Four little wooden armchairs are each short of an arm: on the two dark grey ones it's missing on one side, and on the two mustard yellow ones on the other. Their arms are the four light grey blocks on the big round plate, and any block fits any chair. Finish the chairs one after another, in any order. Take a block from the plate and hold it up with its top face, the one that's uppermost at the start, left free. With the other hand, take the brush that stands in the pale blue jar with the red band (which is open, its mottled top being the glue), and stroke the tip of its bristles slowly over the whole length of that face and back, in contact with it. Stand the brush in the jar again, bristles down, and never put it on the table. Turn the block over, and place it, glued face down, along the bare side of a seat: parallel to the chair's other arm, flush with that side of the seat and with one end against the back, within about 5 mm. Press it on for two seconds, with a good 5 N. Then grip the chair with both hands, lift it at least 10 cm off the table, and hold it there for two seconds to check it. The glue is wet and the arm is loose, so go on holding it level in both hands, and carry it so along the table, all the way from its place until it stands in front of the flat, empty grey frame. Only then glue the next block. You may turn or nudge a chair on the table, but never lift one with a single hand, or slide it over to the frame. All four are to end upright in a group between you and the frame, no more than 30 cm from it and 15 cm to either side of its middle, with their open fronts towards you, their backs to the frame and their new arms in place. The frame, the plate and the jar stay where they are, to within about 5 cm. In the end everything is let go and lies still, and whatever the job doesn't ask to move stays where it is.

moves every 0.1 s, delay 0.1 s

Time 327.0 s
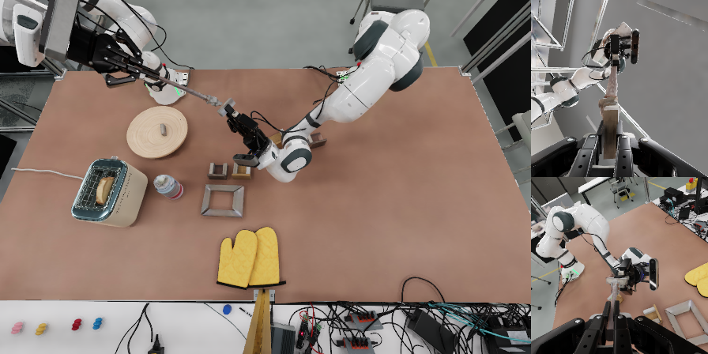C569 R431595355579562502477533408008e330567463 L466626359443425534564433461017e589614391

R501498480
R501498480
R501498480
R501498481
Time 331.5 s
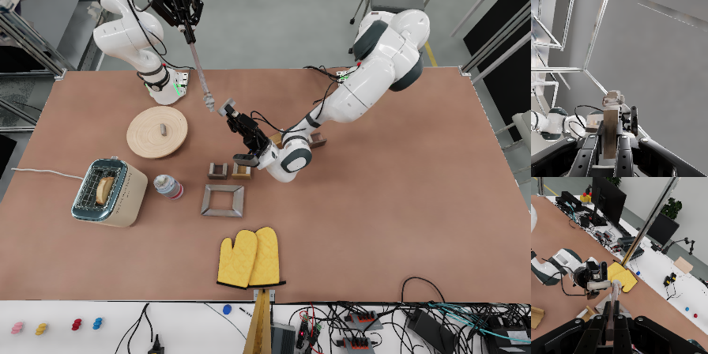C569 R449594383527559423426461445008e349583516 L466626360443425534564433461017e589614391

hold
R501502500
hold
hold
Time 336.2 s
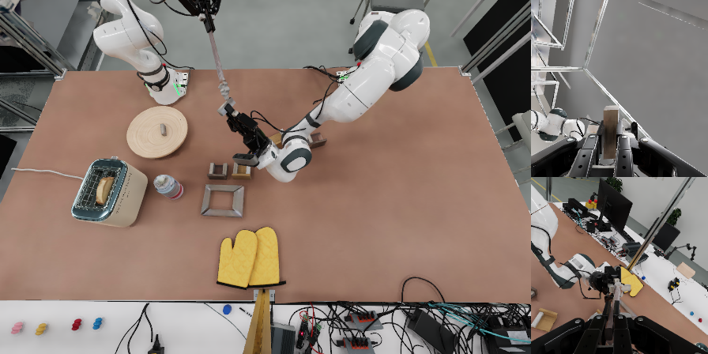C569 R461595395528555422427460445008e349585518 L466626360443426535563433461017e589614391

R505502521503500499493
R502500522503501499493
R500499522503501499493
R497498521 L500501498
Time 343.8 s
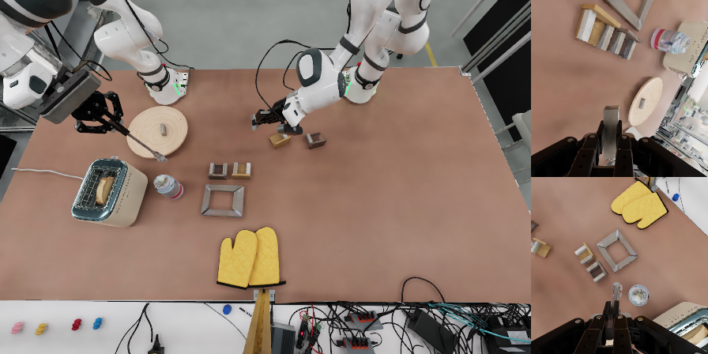C569 R397624334530595489442509419008e353562459 L485678380425566508435431467017e602566438

R483513465511497504493 L527514509497495479490
R486510472510497504493 L526511506497495482490
R483513468511497505493 L526512507497495481490
R480516466512497505493 L528515508497494479490
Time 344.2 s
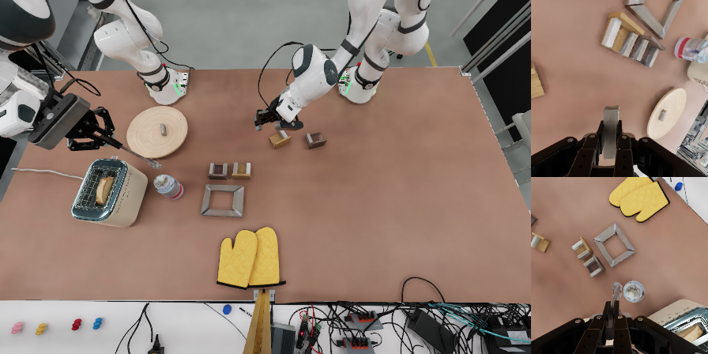C569 R392628326529596497443515419008e359563446 L488683383439579505425444465017e602566439

R484513473510498504493 L526512505497495483490
R484520472509498504493 L526514505497494481490
R485525474509498504493 L528517505497494479490
R489531481508498504493 L530521506497493475490
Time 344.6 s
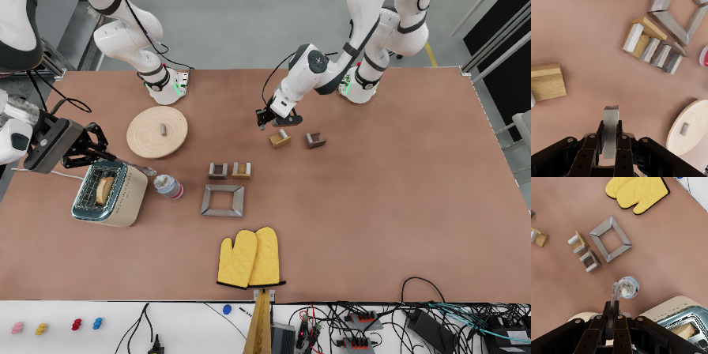C569 R387633318528596505444520419008e365566434 L492688386454589502417458463017e601566440

R491536486506498504493 L529524508498493474490
R496537492505499503493 L528526507498493473490
R499536496503499502493 L525527504498493473490
R500525498 L520529499498494477490
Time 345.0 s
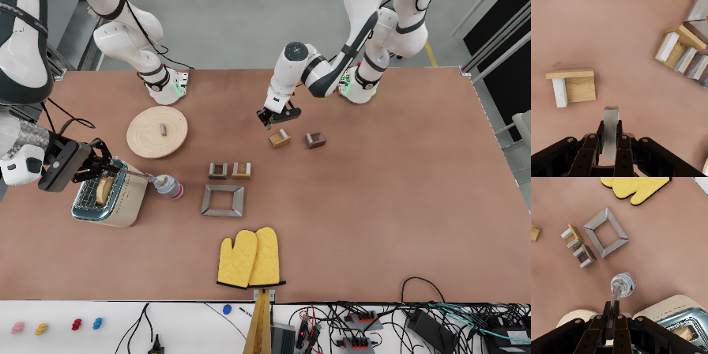C569 R384643314526596509445522419008e368569427 L498695391478598499411480459017e599567440

R499516501 L517529495498495481490
R500508503 L515528491498496484490
R500504503 L514521489498497488490
R500503503 L513516487498497491490
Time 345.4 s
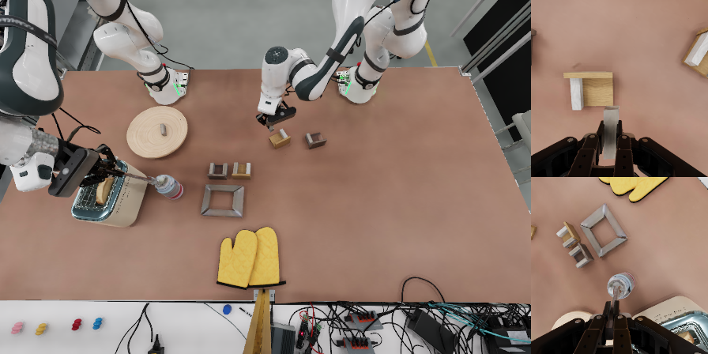C569 R384647313525596510445522419008e369570425 L501703393496600498411495456017e593570437

R500503503 L512512486497498494490
R500503503 L512509486497498495490
R500503503 L512507487497499496490
R500502502 L511507488497499497490
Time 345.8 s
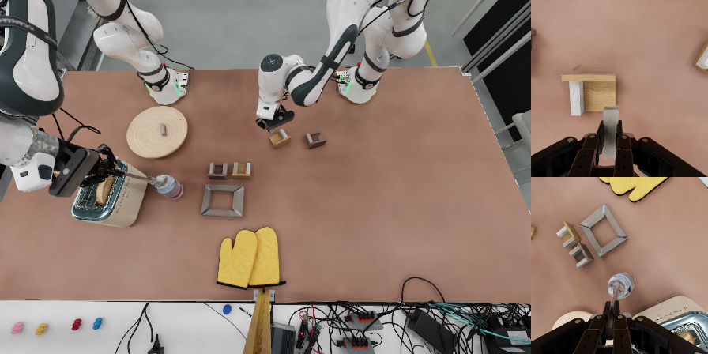C569 R384648313525596510445523419008e369570425 L502708393499600499411499455017e590573434

R501501502 L511507488496499497490
L510508487496499497490
L509506487496499498490
L508503488496499498490
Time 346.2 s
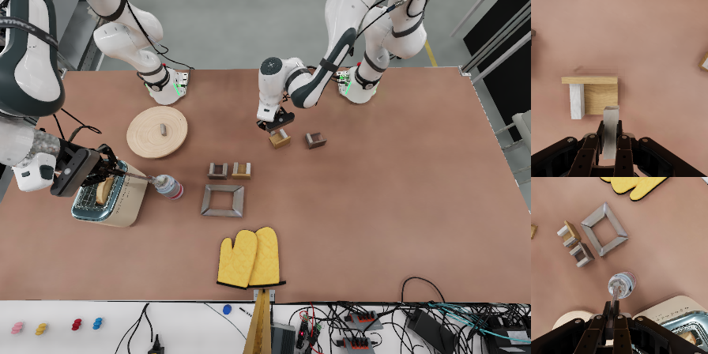C569 R384648314525596510445523419008e369570425 L503710392501600499411500455017e589573433

L507501488496499498490
L507499488496499498490
L507498488496499498490
L508498488496499498490
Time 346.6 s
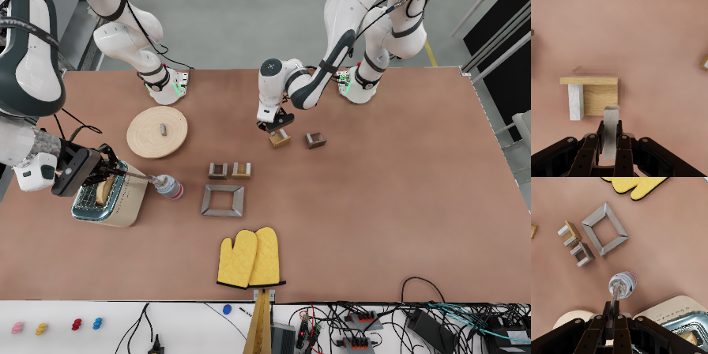C569 R385648314525596511446523419008e369570425 L503711392501600499411500455017e588574433

L507499490497499499490
L505499494
L503498498
L502498500
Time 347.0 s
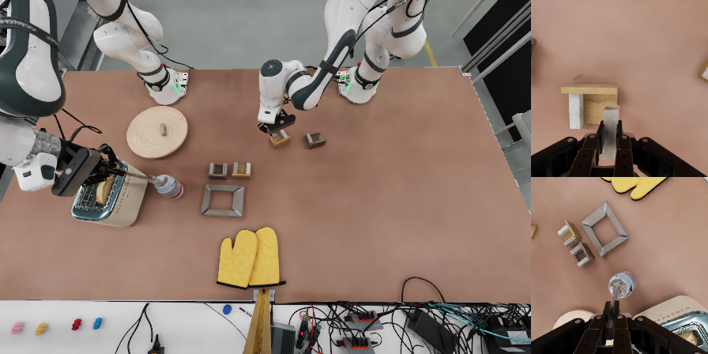C569 R384648314525596511446523419008e369570425 L504711389502600496411500454017e588574433

L501498502
L501498501
L502498501
L502498501
L502498501
L502498501
L503499501
L503499501
L503500501
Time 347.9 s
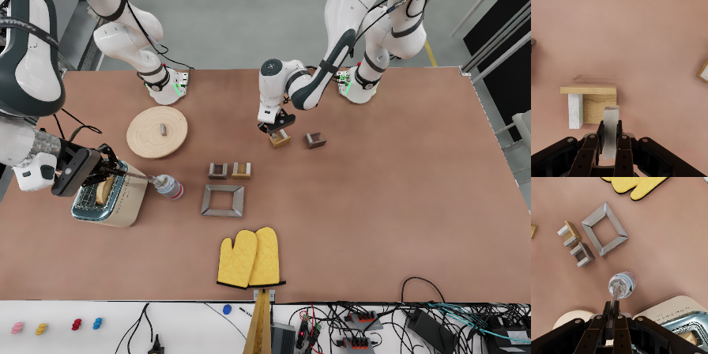C569 R385648314525596511446523419008e369570425 L504711389502600496411500454017e588574433

L502500501
hold
hold
hold
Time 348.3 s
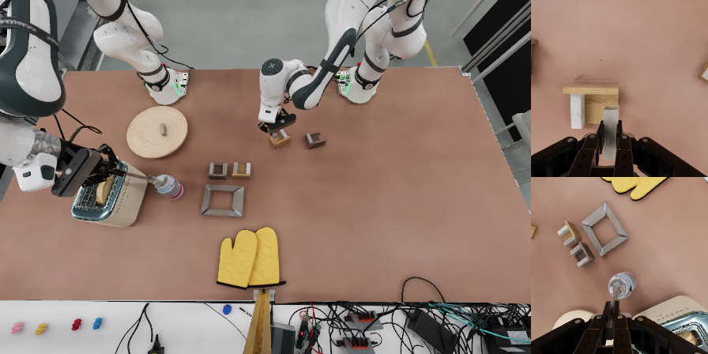C569 R385648314525596511446523419008e369570425 L505711389502600496411500454017e589573433

hold
R499508500502500500493
R500516501503500499493
R501526501
R501532500
R502535500
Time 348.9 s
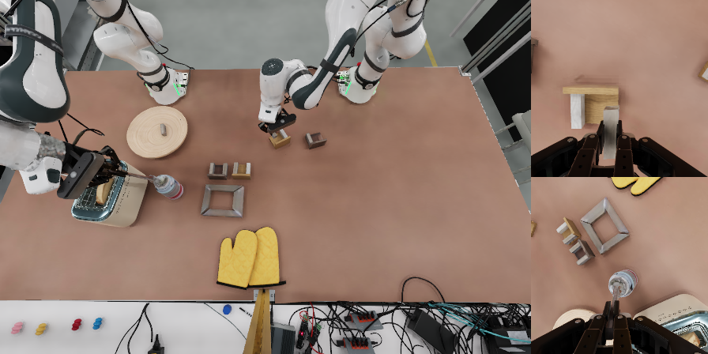C569 R384652314524596514445525420008e370571423 L505711389502600496411500454017e589573433

R503537501499500497493
R505538503498500496493
R507538504498499495493
R508541506498499495493
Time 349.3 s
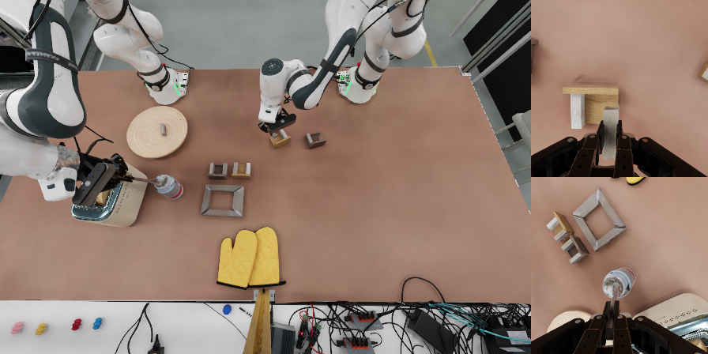C569 R383662314522596515443525421008e371573421 L505711389502600496411500454017e589573433

R508544508498498496493
R509545508497498496493
R510545509497498496493
R509537508497499496493
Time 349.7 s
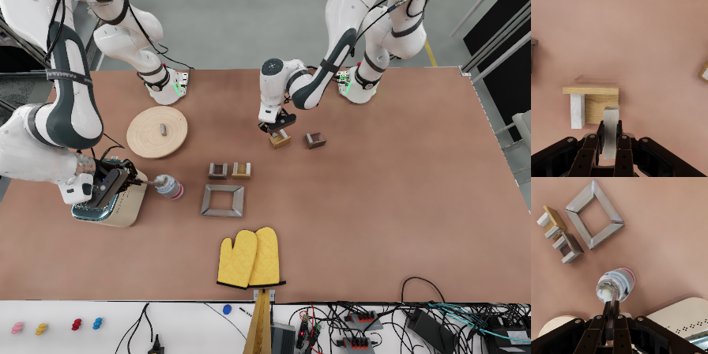C569 R384674315522596515444525421008e372574419 L505711389502600496411500454017e589573433

R507530506498499496493
R505519504498499496493
R504511503498499496493
R504506502497499496519
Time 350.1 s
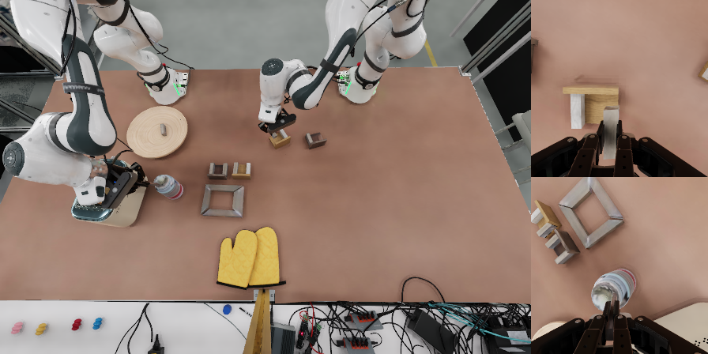C569 R385682317522596515443526422008e373575418 L505711389502600496411500454017e589573433

R504504502497498496519
R504504502497498496519
R504504503497499496507
R503503504498499496500
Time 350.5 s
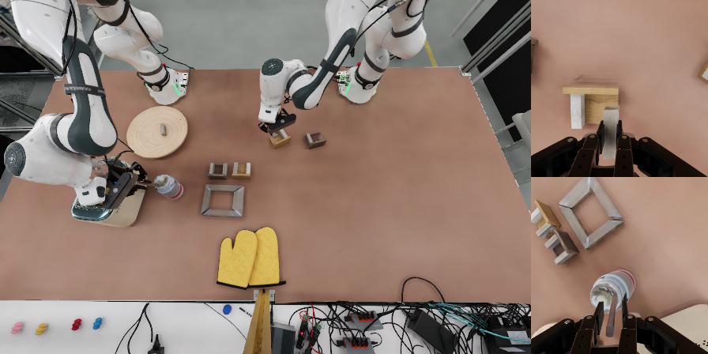C569 R385683316523596514444525421027e374575418 L505711389502600496411500454017e589573433

R503501504499500497500
R502498504
R501495503
R501494502
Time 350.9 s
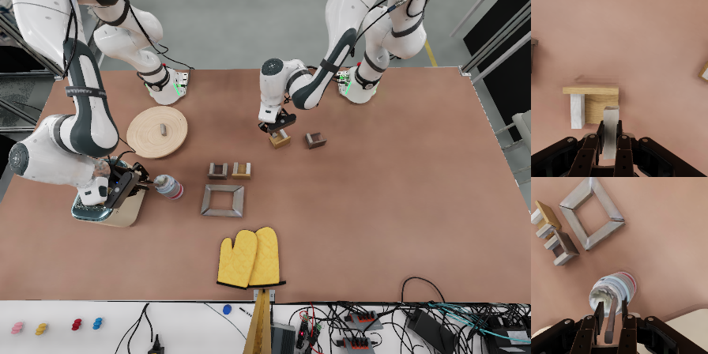C569 R386685317525596514445526420027e374575418 L505711389502600496411500454017e589573433

R501495502
R501497501
R500499501500500500518 L501508498
R500501501500500500518 L503516497500502500490
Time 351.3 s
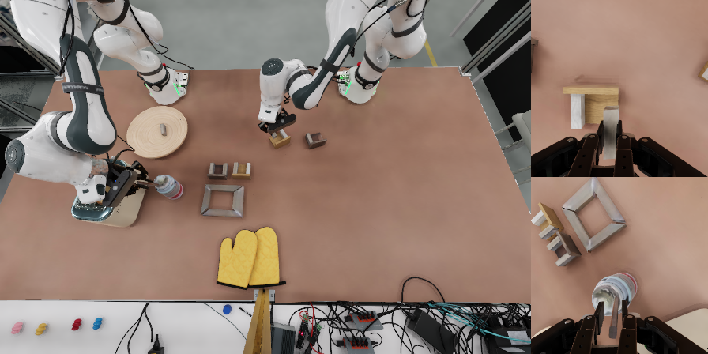C569 R386683317526596513445526420027e373574419 L505711389502600496411500454017e589573433

R498494499500500500517 L504525496
R496486497 L504532495
R492473495 L503533495
R490464494 L502530495
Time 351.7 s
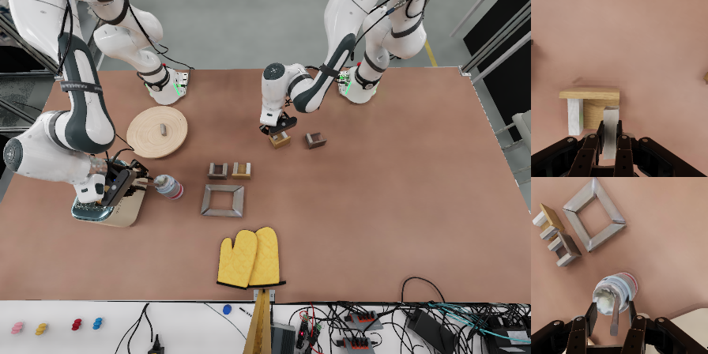C569 R386682317527596512445526420044e372573420 L506716388501600496411499454017e587575432

R490467495 L501522496
R489469495 L499515497
R488475496502499504500 L498509497
R488479496502499504500 L498506497
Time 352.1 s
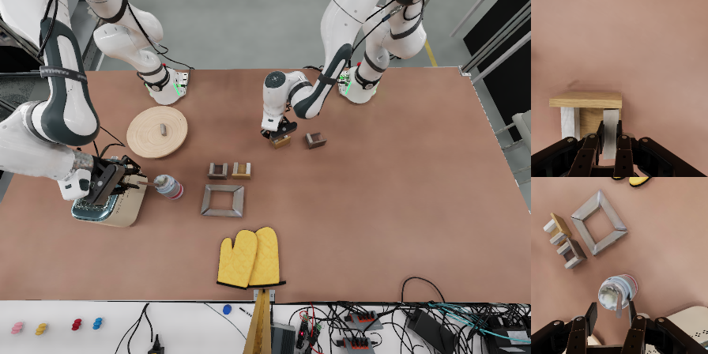C569 R385672316530595511446526420044e370572422 L507722388501600497412500453017e585577429

R487482496502499505500 L498506497
R487486496502499506500 L498506497
R487488497503499506500 L498507497
R487489498503499506500 L498508497
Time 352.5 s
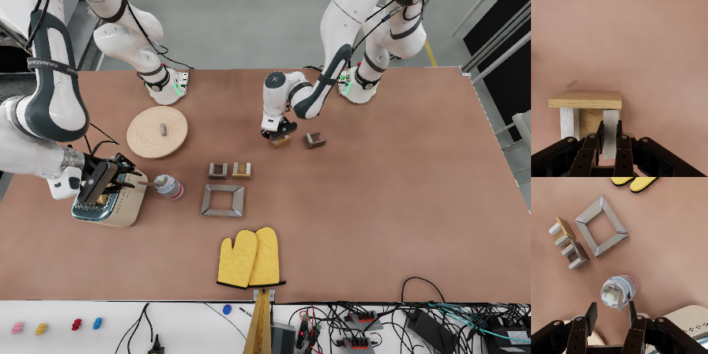C569 R384667315531595511446527420044e369571423 L506722388501600497411499454017e584577429

R487489498503500506500 L499509497
R486489497502500506500 L499510497
R486489497502500506500 L498510497
R487491498502500506500 L498509497
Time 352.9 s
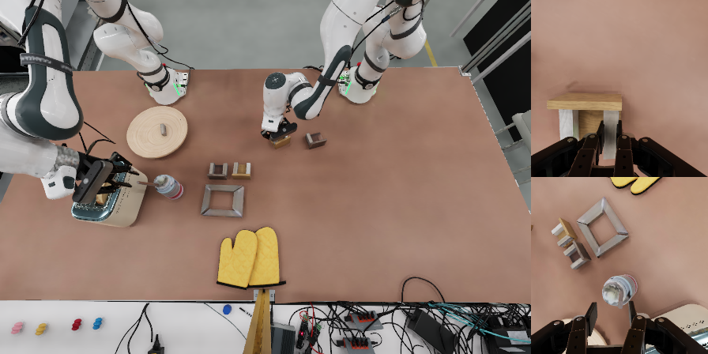C569 R383665315531594511447527420044e369571423 L507723388501600497411499453017e584578429

R488494499503500507500 L498507497
R489496500503500507500 L498506497
R490498500503500507500 L498505497
R490498499503500507500 L497505498
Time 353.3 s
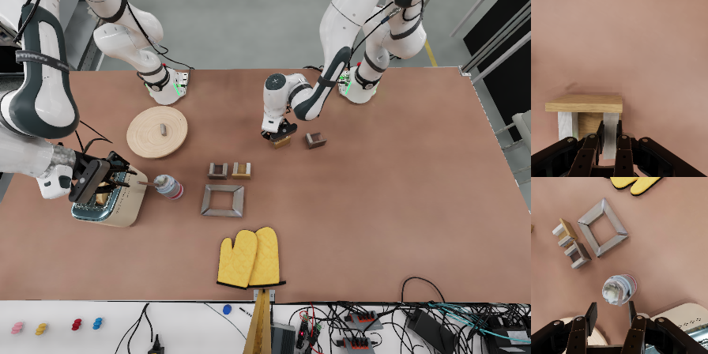C569 R383663314531594511447527420044e369571423 L507724387501600496411499454017e584578429

R490498499503500506500 L497504498
R493499498502500505500 L497502499
R495501497501501504500 L498501499
R497503496501501503500
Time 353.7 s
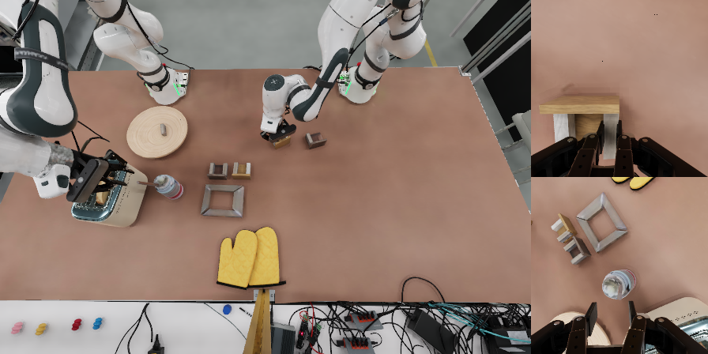C569 R381662315528595513446526420044e369571423 L506725387502600496410500455017e583579428

R499505497
R501505497
R501504498
R501502499
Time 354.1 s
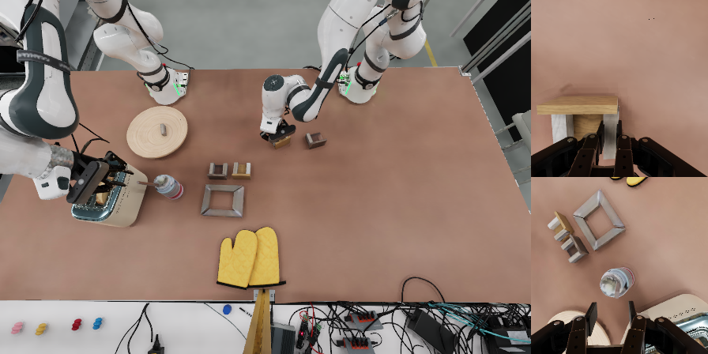C569 R380662314526596513445526420044e369572422 L506725387502600496410500455017e582579428

hold
R500498500
R500497500
R500498501
